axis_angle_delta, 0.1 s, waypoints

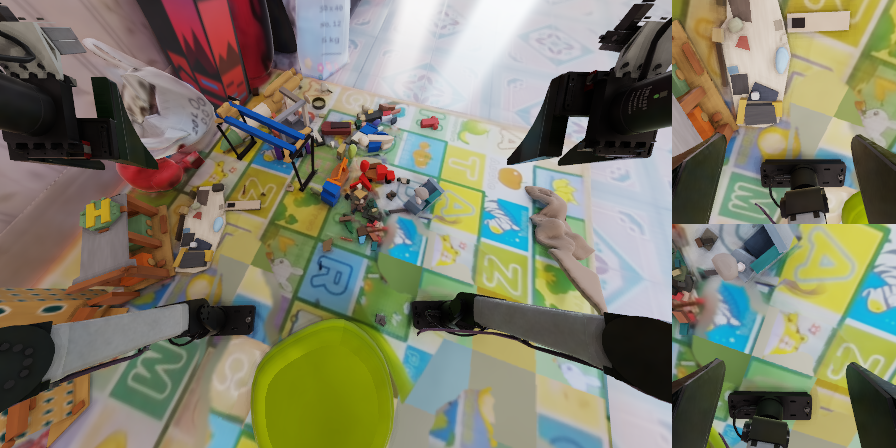R 271 -353 319, 48 0 -88, -2 -100 -2, 87. L 273 350 308, 44 -1 -90, -1 -100 1, 87. Camera 62 7 571, 34 -3 -94, -2 -100 2

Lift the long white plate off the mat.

left position: 1.9 -2.6 -3.8; rotation: -0.02 0.02 1.00 19.2
